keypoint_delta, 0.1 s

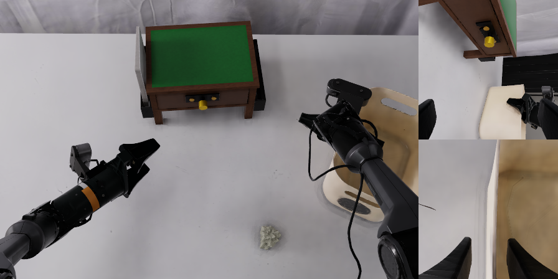R 277 856 443, 30 88 36, 88 -11 -46, 31. L -123 813 369, 68 29 68, 31 -95 9, 90. Camera 972, 0 89 45, 100 0 0

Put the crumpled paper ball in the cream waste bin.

R498482497498498507506497503 L500500500501495500498504500
